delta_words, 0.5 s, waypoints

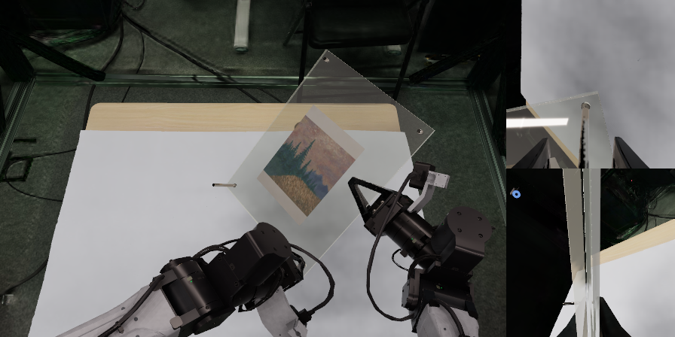R 171 625 331, -61 9 79, 55 76 34, 5. L 57 692 209, 56 74 37, -69 66 -29, 41. Camera 849, 0 86 50, 100 1 0

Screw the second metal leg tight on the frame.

R up 2 tipaway 1 close 5 L left 27 up 29 near 12 tipnear 1 ccw 2 tipright 2 close 1
